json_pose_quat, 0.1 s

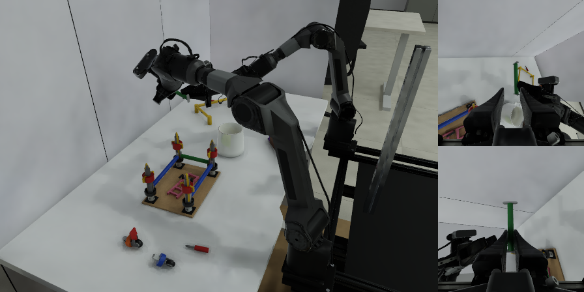R 468 -15 203, 74 66 -13, 3 -24 -97, 11. L 466 60 249, 39 -68 -63, -30 -74 61, 31. Camera -31 842 643, 34 -77 -55, -91 -41 0
{"right": {"position": [0.468, -0.015, 0.203], "rotation": [0.570, -0.714, 0.239, -0.328], "gripper": 0.011}, "left": {"position": [0.466, 0.060, 0.249], "rotation": [0.356, 0.899, -0.071, 0.245], "gripper": 0.031}}

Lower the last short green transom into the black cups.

{"right": {"position": [0.458, -0.006, 0.205], "rotation": [0.590, -0.707, 0.233, -0.313], "gripper": 0.000}, "left": {"position": [0.470, 0.054, 0.255], "rotation": [0.360, 0.897, -0.052, 0.252], "gripper": 0.032}}
